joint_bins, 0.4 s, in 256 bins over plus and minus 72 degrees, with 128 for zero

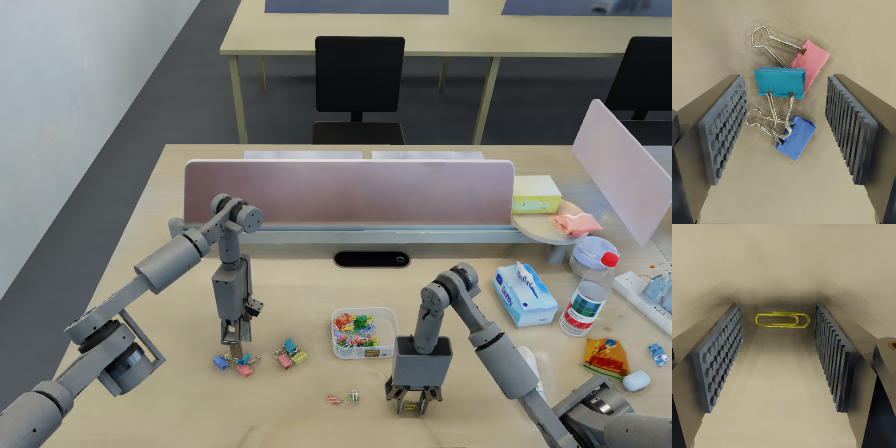R joints -55 96 78 -94 22 119 40, 409 -157 14, 0 1 -100, -3 -100 0, 39. L joints 11 95 -56 -35 -58 105 59, 526 192 61, -21 -2 -98, -96 21 20, 42. Camera -91 15 918, 76 -2 -65, -2 -100 1

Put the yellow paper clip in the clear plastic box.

128 128 128 128 128 128 128 91 128 128 128 128 128 128 128 137
